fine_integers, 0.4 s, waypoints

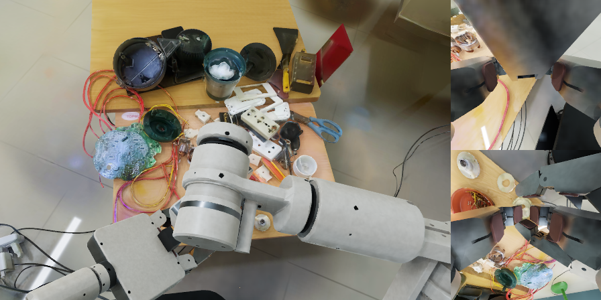R 403 -128 34, 0 -1 -100, -56 83 -1, 22. L 404 -138 30, 40 -68 -62, -87 -50 0, 59. Base. Camera 235 -67 813, 42 -15 -90, -10 -99 12
40261,-12834,3393,-9198,30031,-87,2179,40365,-13786,3049,21529,-12462,10534,5904,0,0,0

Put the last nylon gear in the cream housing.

40453,-12620,3578,-9198,30031,-87,2129,40360,-13804,3065,21527,-12458,10534,5874,2,2,6
